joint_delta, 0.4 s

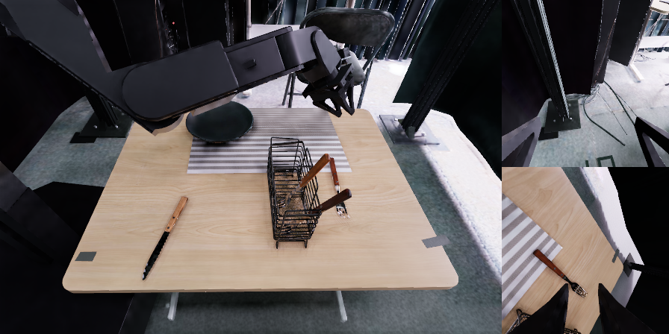R joints 18 53 -55 -61 -6 19 67, 213 -851 184, -12 -64 -76, -48 -63 61, 30. L joints -2 -4 2 113 6 0 -42, 554 223 186, 94 -1 -35, -1 -100 2, 99. Torso joints 120. Base. Camera -303 -690 534, 67 7 -74, 12 -99 2

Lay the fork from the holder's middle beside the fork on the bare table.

R524434411385498441553502 B500500500
